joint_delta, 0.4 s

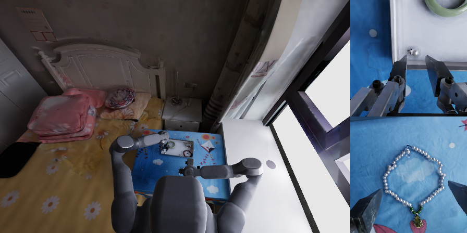R joints 22 51 -80 123 140 6 74, 376 -75 105, 35 0 -94, 1 -100 0, 88. L joints -35 -69 99 -73 -156 34 -41, 566 139 58, 11 0 -99, -5 -100 0, 25. Camera -42 10 1292, 64 4 -76, 9 -100 2

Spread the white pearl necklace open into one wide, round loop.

R475513485420481468445454 L500500500500500500500501
